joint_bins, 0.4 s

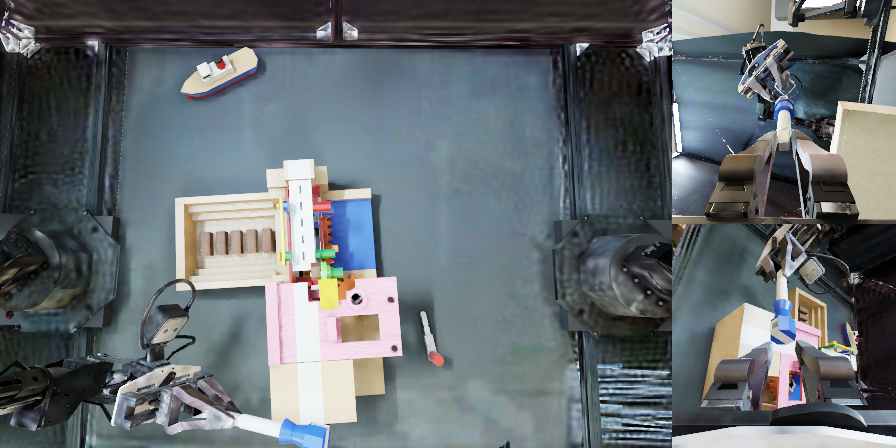R joints 44 13 -4 -55 74 -144, -209 -21 259, 43 67 -60, 75 10 65, 21. L joints -47 19 63 140 100 94, -177 128 193, -12 -95 30, -6 -29 -95, 11. Camera 0 1 699, 12 0 -99, 1 -100 0

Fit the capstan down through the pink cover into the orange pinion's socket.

128 129 127 129 129 128 88 128 128 128 128 128 128 0
